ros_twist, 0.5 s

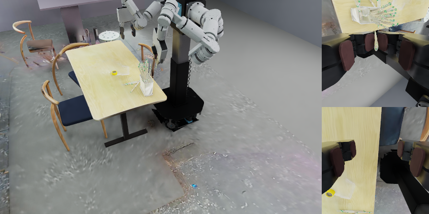R 353 -433 169, -1 0 -100, -100 -2 1, 101. L 425 379 360, -16 -54 -83, -11 -82 56, 15. Camera 1020 1642 1186, -33 -66 -67, -90 44 0

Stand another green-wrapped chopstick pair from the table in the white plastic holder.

right_twist: {linear: {x: 0.000, y: 0.000, z: 0.000}, angular: {x: 0.00, y: 0.00, z: 0.00}}
right_gripper: {position: 0.101}
left_twist: {linear: {x: 0.039, y: -0.005, z: -0.027}, angular: {x: 0.40, y: 0.37, z: 0.77}}
left_gripper: {position: 0.014}
